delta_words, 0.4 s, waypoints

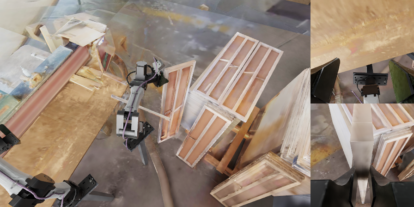R 67 828 654, 87 25 42, 47 -16 -87, 18. L -653 751 205, -36 87 34, 69 0 73, 87. Camera 1060, 0 86 50, 100 0 0

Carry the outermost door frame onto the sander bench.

R left 30 up 34 away 43 tipaway 4 ccw 16 tipleft 1 close 18 L right 0
